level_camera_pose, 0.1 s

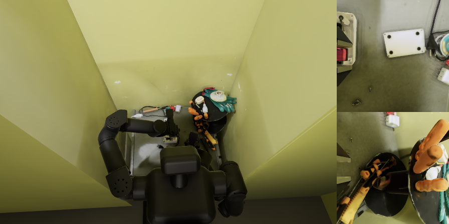R 142 1171 524, 28 57 77, 94 0 -34, 23. L 11 1224 588, 9 96 26, 99 -12 9, 28. Camera 1303, -2 85 53, 100 2 0
R535793381528557577594500466023 L503806397509596526599488509028

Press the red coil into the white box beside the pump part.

R535793381528557577594500466024 L503808397509596526599488509000
